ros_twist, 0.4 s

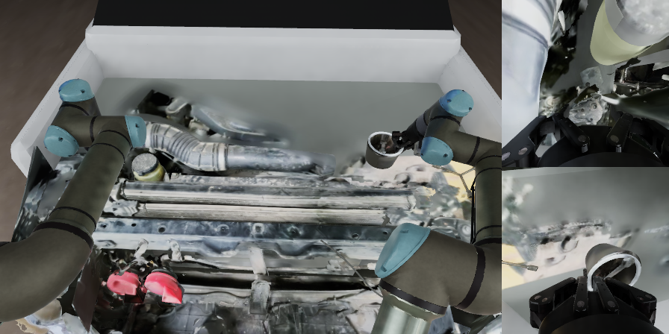R 916 -491 115, 37 9 -92, 14 98 15, 10. L 773 478 132, 3 7 -100, -99 -10 -4, 88. Camera 79 -9 953, 66 2 -75, 4 -100 0

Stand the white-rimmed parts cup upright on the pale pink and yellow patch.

right_twist: {linear: {x: 0.000, y: 0.000, z: 0.000}, angular: {x: 0.00, y: 0.00, z: 0.00}}
right_gripper: {position: 0.000}
left_twist: {linear: {x: 0.000, y: -0.001, z: -0.011}, angular: {x: 0.00, y: 0.01, z: 0.01}}
left_gripper: {position: 0.088}
